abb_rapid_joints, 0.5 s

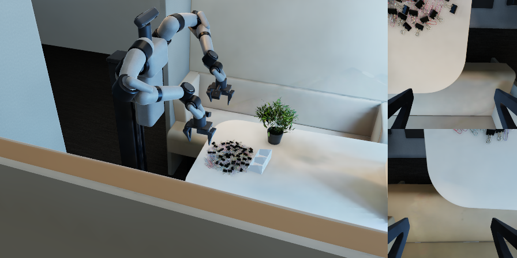R joints -53 73 -74 -140 -7 58 -58, 356 -186 230, 2 -1 -100, 100 -1 2, 89. L joints -53 74 -75 -141 -8 59 -58, 341 192 224, -2 2 -100, -100 -3 2, 89. Torso joints 680. Base. Camera 794 -1510 1248, -27 78 -56, 94 33 0
T_ROB_R: MoveAbsJ [-53.5,72.8,-73.5,-140.4,-7.2,57.6,-57.6], vmax, fine, tool0;
T_ROB_R: g_MoveTo 89.2;
T_ROB_L: MoveAbsJ [-53.1,73.7,-74.9,-141.2,-7.6,59.1,-58.2], vmax, fine, tool0;
T_ROB_L: g_MoveTo 89.2;
Set_torso [680.0];
Set_base [0.0,0.0,0.0];

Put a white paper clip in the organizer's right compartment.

Set_base [21.0,11.8,0.0];
